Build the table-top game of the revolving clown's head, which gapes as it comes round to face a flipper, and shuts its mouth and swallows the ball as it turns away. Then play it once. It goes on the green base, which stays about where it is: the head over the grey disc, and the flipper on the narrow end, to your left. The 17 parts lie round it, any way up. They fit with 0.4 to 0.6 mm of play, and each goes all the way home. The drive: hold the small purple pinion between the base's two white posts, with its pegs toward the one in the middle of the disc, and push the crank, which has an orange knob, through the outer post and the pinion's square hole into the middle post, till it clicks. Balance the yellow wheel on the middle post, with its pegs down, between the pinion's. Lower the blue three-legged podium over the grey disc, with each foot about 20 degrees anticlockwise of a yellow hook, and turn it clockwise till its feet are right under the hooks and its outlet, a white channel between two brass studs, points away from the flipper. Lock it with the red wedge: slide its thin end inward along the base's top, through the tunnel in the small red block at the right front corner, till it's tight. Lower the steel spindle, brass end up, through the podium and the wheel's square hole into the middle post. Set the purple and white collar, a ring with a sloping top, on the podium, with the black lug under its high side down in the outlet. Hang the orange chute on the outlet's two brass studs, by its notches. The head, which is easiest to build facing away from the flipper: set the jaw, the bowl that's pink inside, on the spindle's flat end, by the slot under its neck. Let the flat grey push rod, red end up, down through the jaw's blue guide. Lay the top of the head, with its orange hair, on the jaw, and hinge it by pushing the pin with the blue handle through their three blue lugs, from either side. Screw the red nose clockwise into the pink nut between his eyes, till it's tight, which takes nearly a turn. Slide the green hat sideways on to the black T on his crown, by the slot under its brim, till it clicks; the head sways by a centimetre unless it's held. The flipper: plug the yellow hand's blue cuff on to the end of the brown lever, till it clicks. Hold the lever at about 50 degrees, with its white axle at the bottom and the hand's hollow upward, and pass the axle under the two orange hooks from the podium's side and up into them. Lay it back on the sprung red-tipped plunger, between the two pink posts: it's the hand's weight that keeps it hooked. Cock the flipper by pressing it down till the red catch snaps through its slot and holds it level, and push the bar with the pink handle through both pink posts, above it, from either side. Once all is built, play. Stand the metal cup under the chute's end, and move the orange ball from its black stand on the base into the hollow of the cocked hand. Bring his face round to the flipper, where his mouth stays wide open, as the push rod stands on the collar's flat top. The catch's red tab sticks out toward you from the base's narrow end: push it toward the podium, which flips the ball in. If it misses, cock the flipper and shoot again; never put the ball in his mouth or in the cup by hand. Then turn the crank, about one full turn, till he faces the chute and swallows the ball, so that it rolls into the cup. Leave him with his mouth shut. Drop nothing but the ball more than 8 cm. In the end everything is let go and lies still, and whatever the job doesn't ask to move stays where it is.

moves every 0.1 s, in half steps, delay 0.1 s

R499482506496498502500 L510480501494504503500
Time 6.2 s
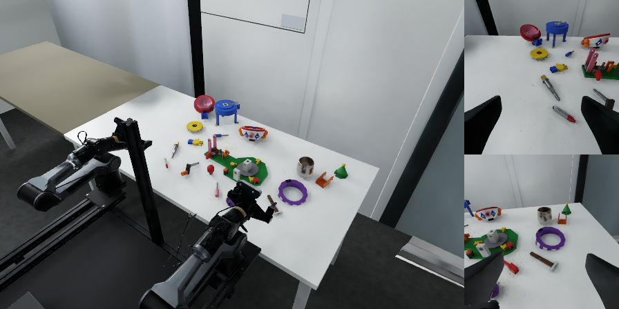C539 R524690432559528576578506437100 L403695521551542575582502443100

R498464514492494503500 L522460505489508507500
R499454526481490508500 L541442511482516512500
R500452536473486511500 L554436516478520514500
R501468530477490509500 L547452514481516510500
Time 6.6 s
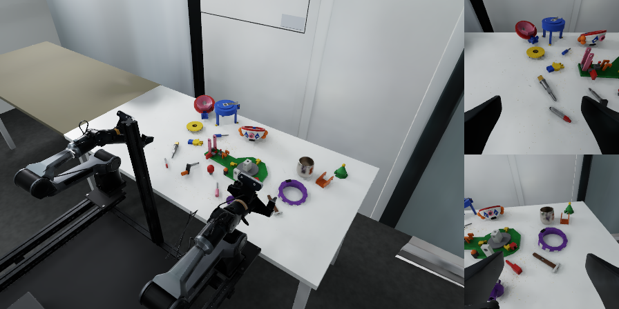C539 R524683435554537576580505440100 L408688522552551568579502438100

R502476536477488509500 L554464518481514512500
R505482545473488509500 L564474524478516516500
R505482545473488509500 L561476525480514514500
R506484549475488509500 L565482530484512514500
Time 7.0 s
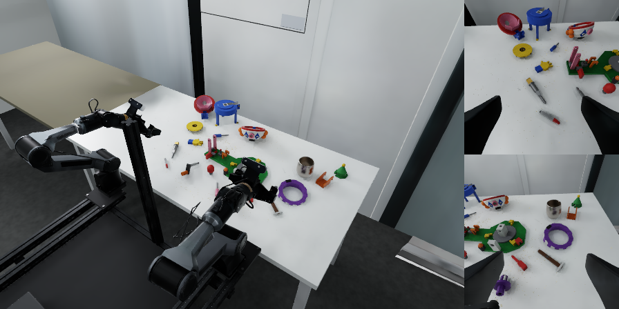C539 R524679442547550573583503445100 L417683526553563557573500431100

R510490554475488507500 L571490530482514516500
R509494557473486507500 L575494531482514516500
R509500563473486509500 L577504531484514516500
R508506569473486509500 L581512528484514516500
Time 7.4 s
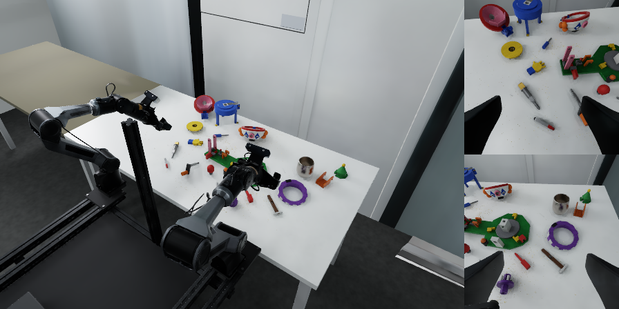C539 R526678451539562568587499450100 L429682531551573546568499426100

R508510569475486509500 L580516525486512516500
R506516567475486507500 L564516518488510513500
R505520561477486507500 L549514514493508509500
R504520555481488506500 L535512508493506507500
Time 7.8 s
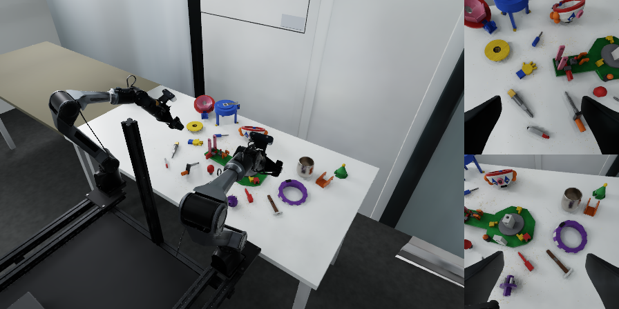C539 R527680462531573561590497457100 L440686534547580537563499422100

R503520545483490506500 L530510505495504505500
R502512534487492505500 L522506505498504504500
R501512528490494503500 L514502502
R499512524492494503500 L508500501
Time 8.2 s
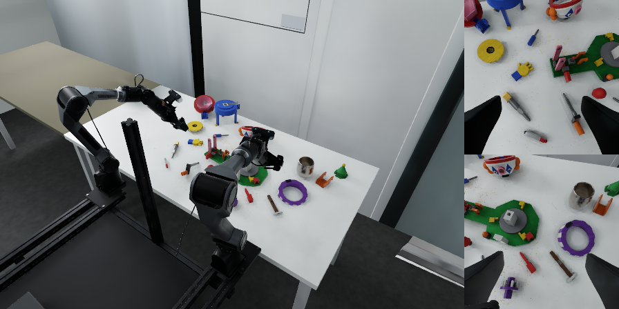C539 R528683468527578556592497460100 L443687535546582535562499421100

R500514520492494501500 L508498501
R500512518492494501500 L506498501
R500512518492496501500 L506498501
R500512518494496501500 L504498500
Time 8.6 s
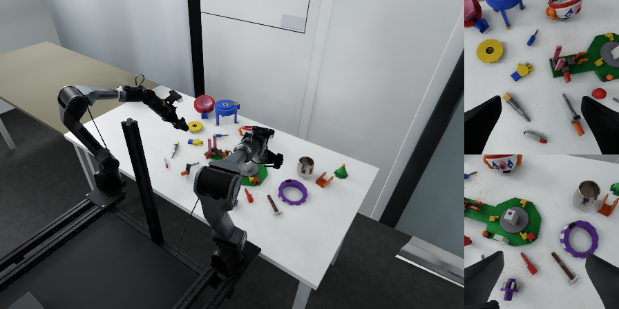C539 R528685471525580554593497462100 L443687535546582534561499421100

R500510516494496501500
R501508512496496502500
R501504508
R500502504
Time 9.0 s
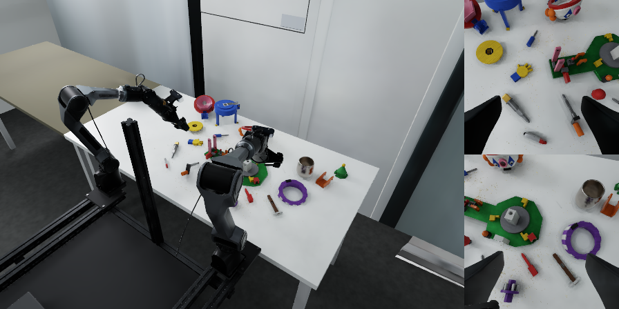C539 R528686473523581553593497464100 L444687535546582534561499421100

R500502504
R500502504
R500502504
hold
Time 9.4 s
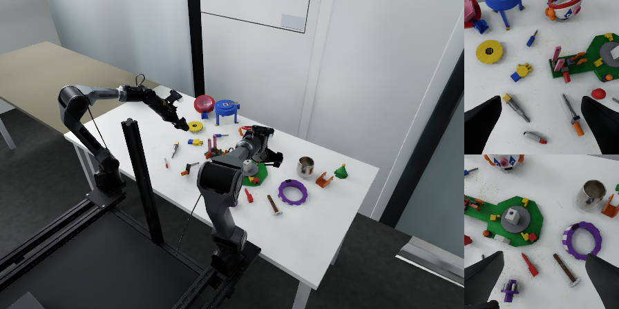C539 R528686473523582553593497464100 L444687535546582534561499421100

hold
hold
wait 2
L495482491498500502500
L490462483496498502500
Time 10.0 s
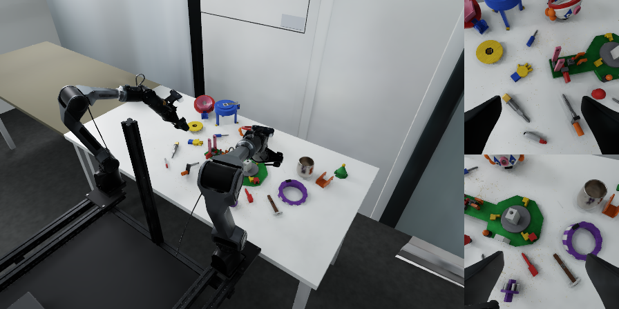C539 R528686473523582553593497465100 L444687535546582534561499421100

L495476459487492505500
L499496437479486508500
L504526430477480509460
L504542432479478512460
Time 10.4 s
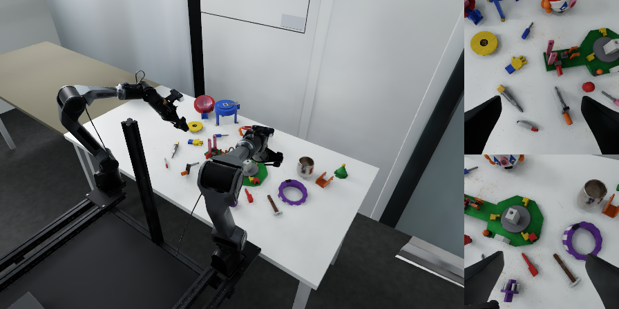C539 R528686473523582553593497465100 L444685526540587528564495424084

L503534456485482508460
L499546458487482511477
L498558449488482513491
L497548459491484509500
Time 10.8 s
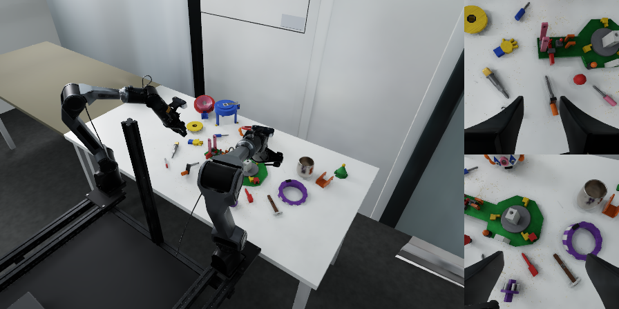C539 R528686473523582553593497465100 L446691518534591525571493430043

L495552459493482509500
L495556453495482511500
L496568447497478512500
L496570449499478510500
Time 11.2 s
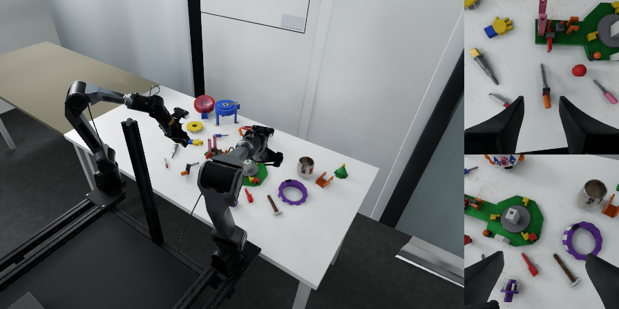C539 R528686473523582553593497465100 L446699510526593525578495437043

L494550469499484506500
L496546479502488502500
L500546484502492500500
L500548484502492500500
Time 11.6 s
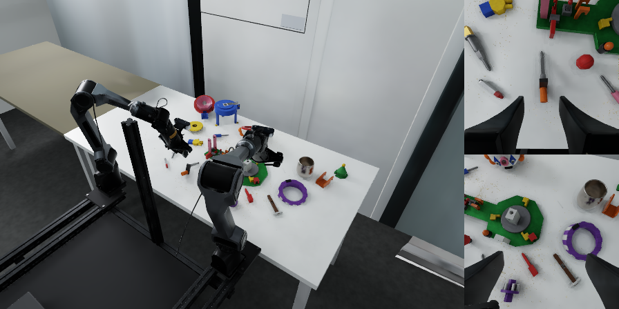C539 R528686473523582553593497465100 L446707505521594528582498443043

L500544486502492500500
L499530492
L496526498
L496524502
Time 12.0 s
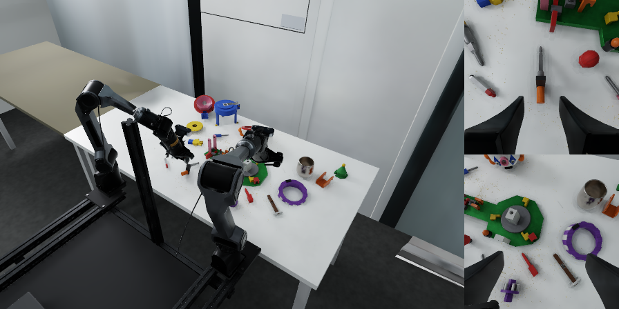C539 R528686473523582553593497465100 L447712504521593530584499446043

L496526504
L496524504
L495524505
L493524507
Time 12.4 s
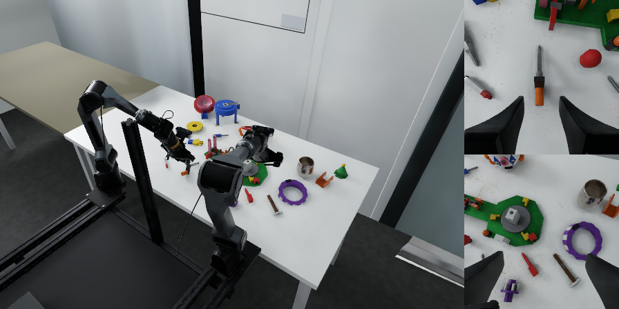C539 R528686473523582553593497465100 L448715504521593530583499445043

L493522505498498502500
L491516505
L492510503
L490508503
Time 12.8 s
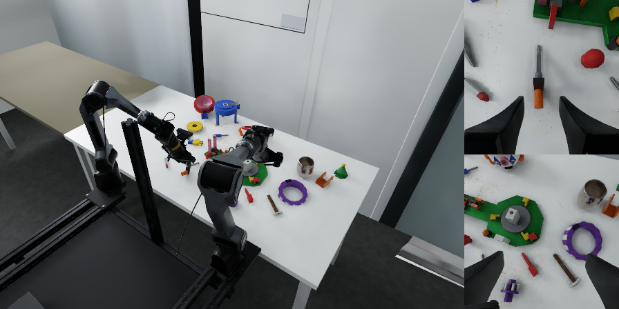C539 R528686473523582553593497465100 L448717504521593530584498445043

L490508501
L490508501
L492506501
L494504501
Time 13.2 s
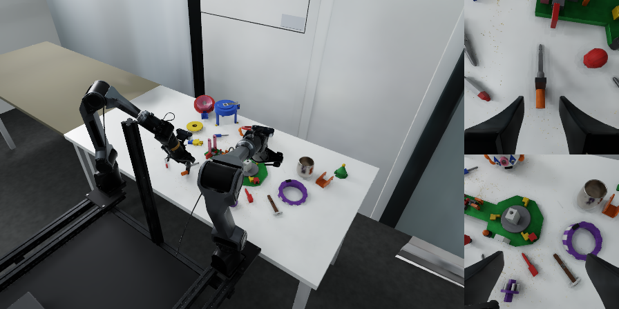C539 R528686473523582553593497465100 L447717504520593529584499445043

hold
hold
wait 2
L506516503
L509528507
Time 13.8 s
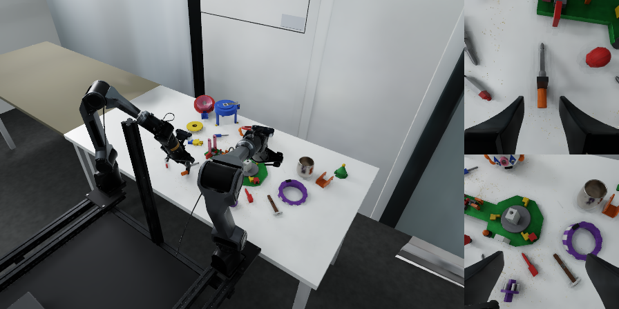C539 R528686473523582553593497465100 L447718504520594529584499446043

L511532507
L509530511
L507524511
L505522509
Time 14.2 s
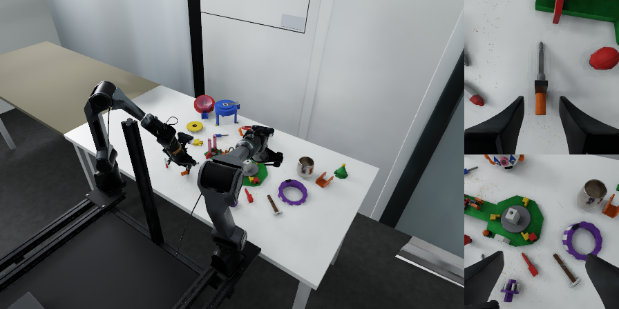C539 R528686473523582553593497465100 L448723506520594529584499446043

L505518507
L505516507
L505516509
L505516509
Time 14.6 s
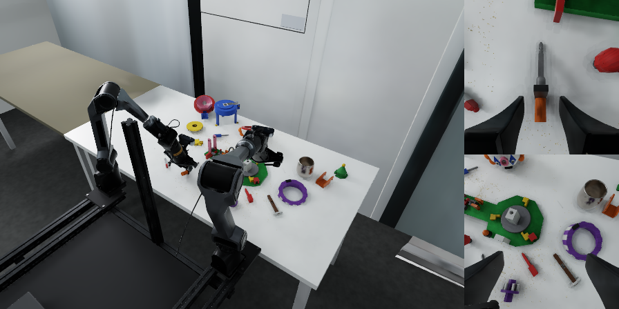C539 R528686473523582553593497465100 L449726507520594529584499446043

L503512506
L502506504502500502465
L500504502502500502465
L500502502502500500480
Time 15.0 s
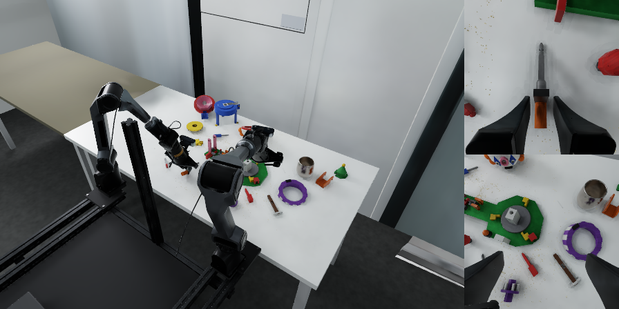C539 R528686473523582553593497465100 L449728507520594529584499446017

L502500502502500500492
L500500502502500500492
L500500502500502502492
hold
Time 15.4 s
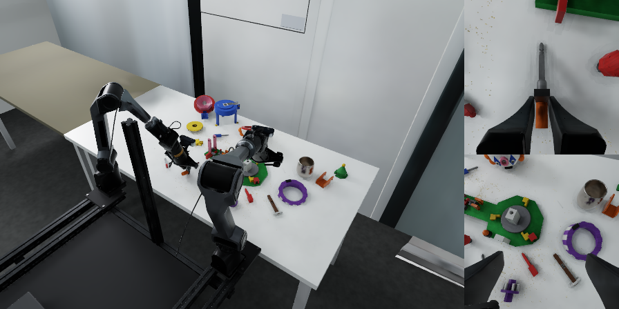C539 R528686473523582553593497465100 L449728508520593529584499446017

hold
hold
hold
R491482493496500502500 L502488498
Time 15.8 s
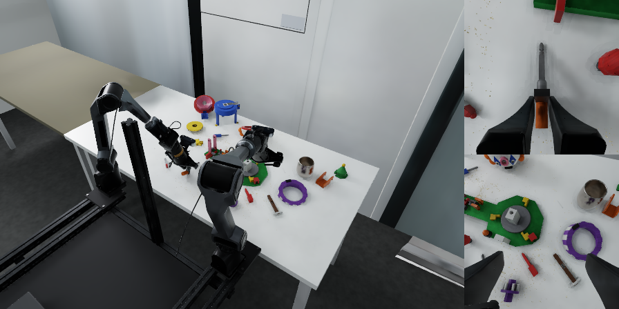C539 R528686473523582553593497465100 L449728508520594529584499445017

R480462486493500505500 L502476498
R457484485481500512500 L502466498
R441514485470500515500 L502458500
R455524489475500511500 L504464500
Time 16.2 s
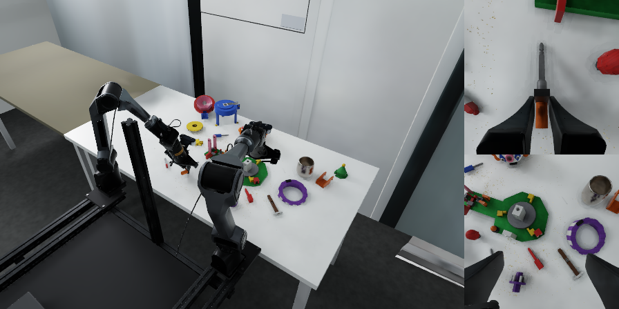C539 R521683472517587546594500466100 L449725507519594528584500446017

R457542487471502509473 L504474500
R455552489467502506473 L504484500
R459550491471502505487 L504486500
R459554487470504502500 L506486501
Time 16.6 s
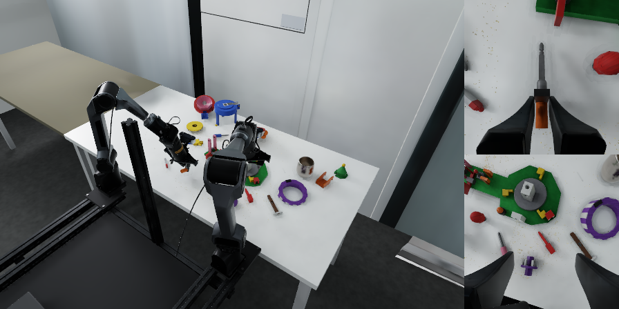C539 R512691471512594531594499466074 L449724507518594528584500446017

R455558485466504500500 L506486501
R461552485468504498500 L504490500
R460554479468504496500 L502494498
R461558475467504492500
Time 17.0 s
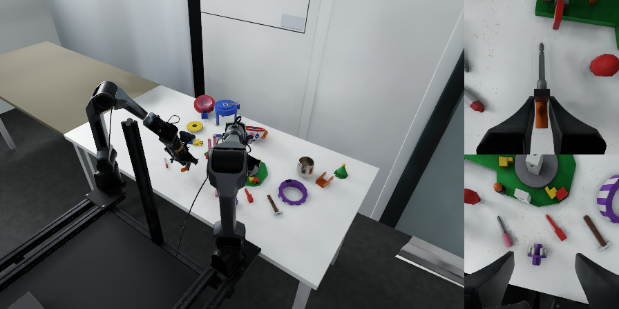C539 R505700469511598513594494466074 L449722507519594529584499446017

R467552476471504491500
R473550475471504489500
R479546475475502487500
R483544474478502485500
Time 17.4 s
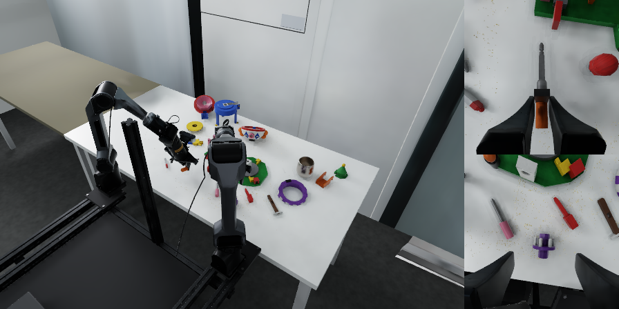C539 R498709466515599498593485467074 L449722507520594529584499446017

R487536476482502486500
R494524481487502490500
R502522482489502493500
R506522483491502493500
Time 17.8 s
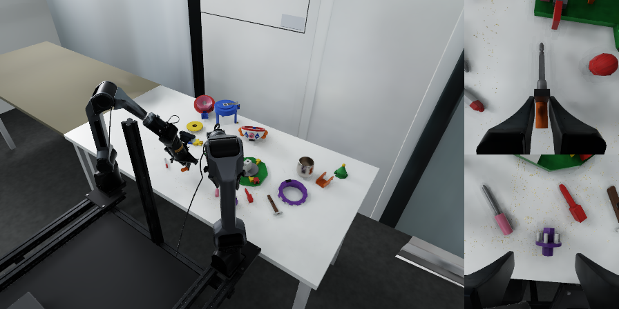C539 R495714464520598491592479468074 L449722507520594529584499446017

R506524483493502493500
R506522483493500493500
R506522487495500495500
R505522489495500495500
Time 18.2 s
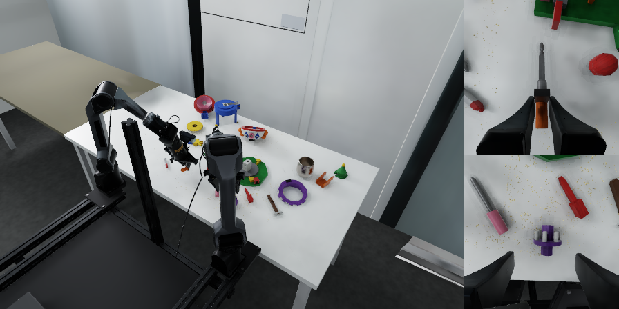C539 R496717462521597487591475468074 L449722507520594529584499446017

R505522489496500496500
R507516491
R507510491
R507506493
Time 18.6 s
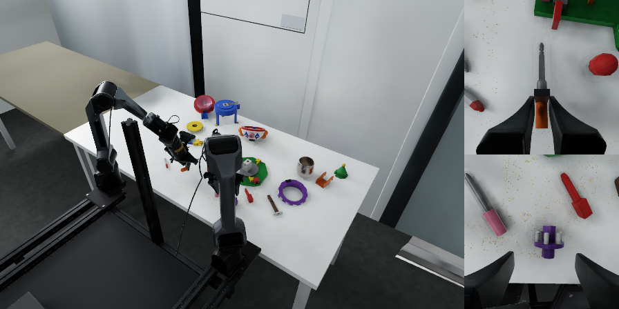C539 R495719462522597487591475468074 L449722507520594529584499446017

R507506493
R507504493
R507504493
R505504495
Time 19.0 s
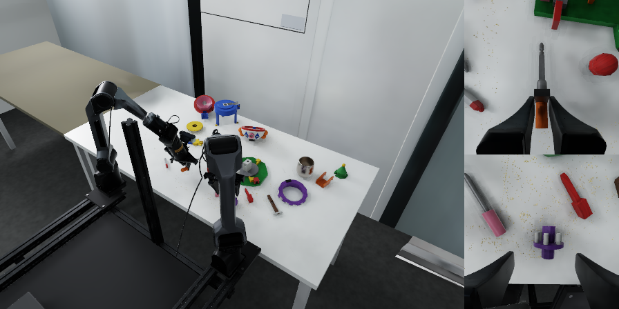C539 R496719462522596486591474468074 L449722507520594529584499446017

R502502496
hold
hold
hold
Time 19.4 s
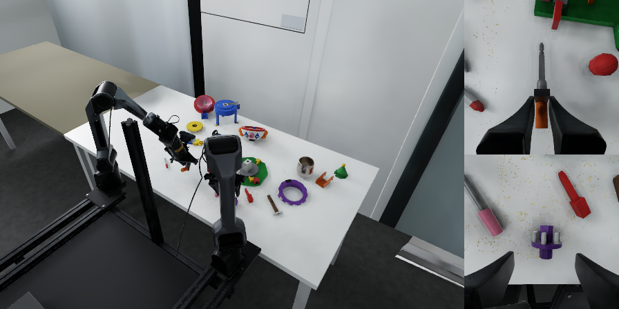C539 R496719461523596486591473468074 L449722507520594529584499446017

R502492498503502506500
R504482498506504515500
R504472496511506527500
R504464498516506536500
R502470498519506541500
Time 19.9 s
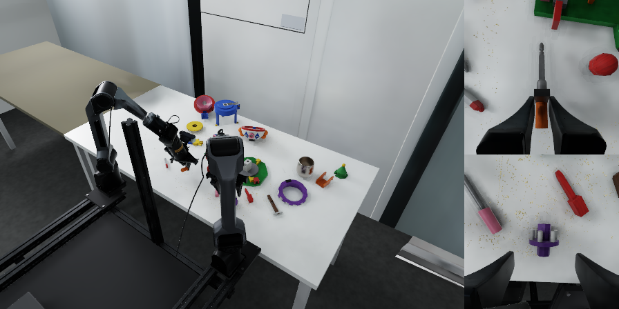C539 R498717460513599489592484464074 L449722507520594529584499446017

R502480498521506541500
R504496500520508537500
R506508503518510532500
R507510505515510526500
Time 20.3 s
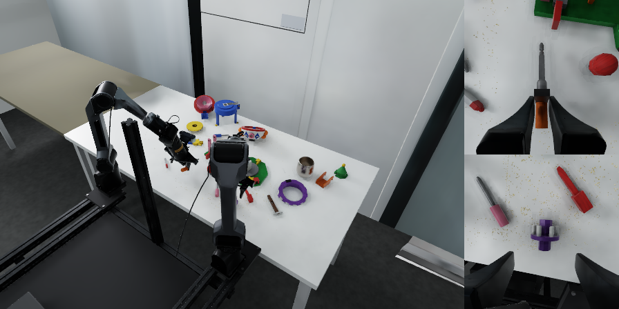C539 R499717459492600497591506459074 L449722507520594529584499446017

R505504507512506518500
R503504506511504511500
R504506504509504509500
R506508503507506509500
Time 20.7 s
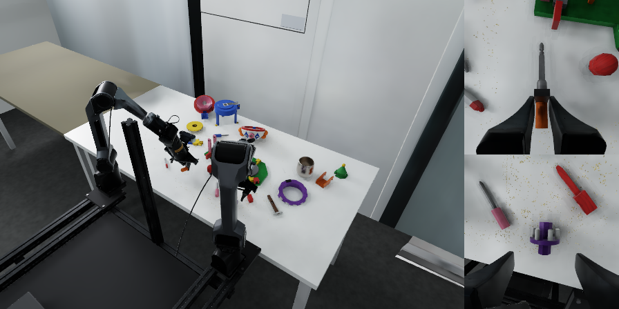C539 R500719458485599502589515457074 L449722507520594529584499446017

R508508503507506509500
R505508505507506509500
R502506504505504507500
R500502504504502504500
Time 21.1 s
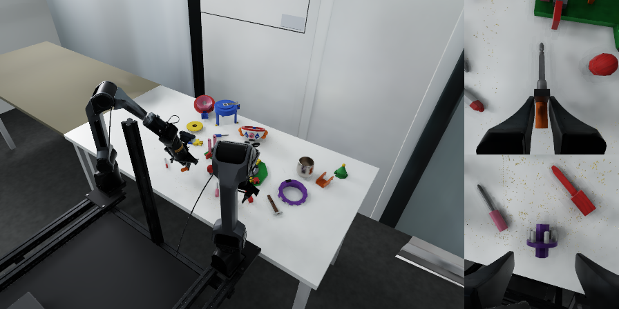C539 R501720458481598504587519454074 L449722507520594529584499446017

R500500504
R500500504
R500498504
R500498504
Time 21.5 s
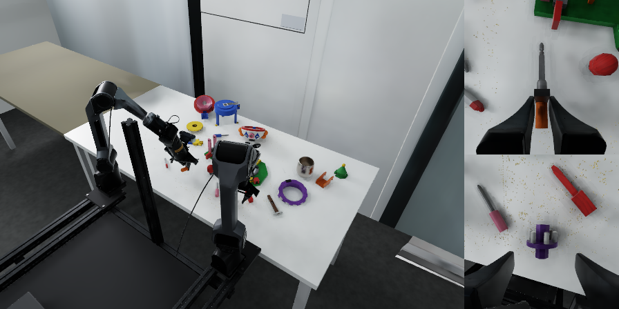C539 R501720458481598505587519454074 L449722507520594529584499446017

hold
hold
hold
hold
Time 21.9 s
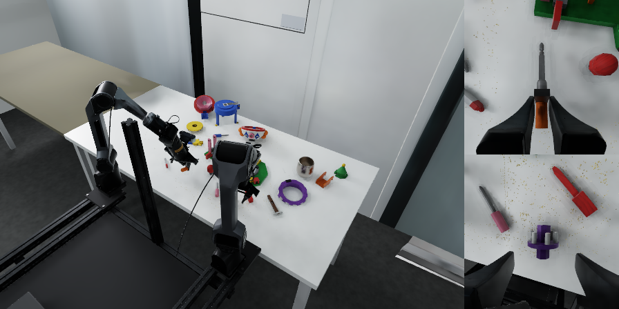C539 R501720459480598505587520454074 L449722507520594529584499446017

R496518504
R491532505502500500500
R489536505
R487532505
